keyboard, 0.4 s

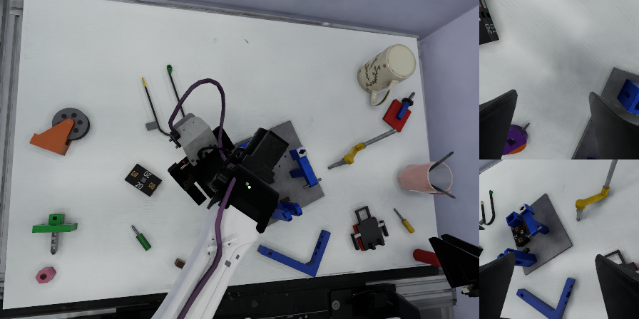R 497 433 -90, -20 38 90, 87 50 -2, 82. L 66 599 52, -34 86 39, 74 -2 68, 76. Camera 700, 23 97 12, 97 -23 0

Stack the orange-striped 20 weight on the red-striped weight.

L> a53 f4 s14 q6
